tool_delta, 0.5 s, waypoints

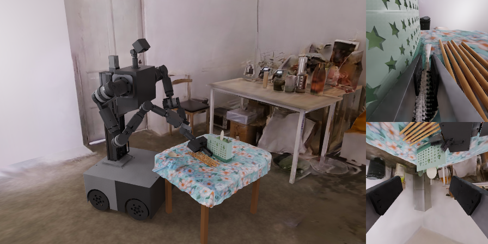R 35 648 1705, 85 51 12, -12 -3 99, 74. L 194 883 1761, 65 32 -69, -73 1 -68, 12. Camera 916, 0 34 94, 100 0 0

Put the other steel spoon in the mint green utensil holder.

R500500500500500500499 L490498449500500499488
